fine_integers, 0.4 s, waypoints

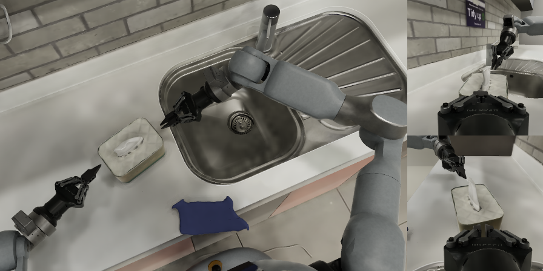R 529 11 106, 2 84 -54, 100 -2 -1, 9. L 481 217 115, 47 -86 -19, -88 -48 -1, 0. Camera 113 66 1090, 32 -14 -94, -40 -92 0
52864,1119,10617,-16354,-15920,-8942,899,48142,21720,11463,17367,-10357,14417,0

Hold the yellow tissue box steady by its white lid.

53795,3767,14217,-14119,-17599,-7630,5032,49604,19561,10063,16784,-9811,15058,0
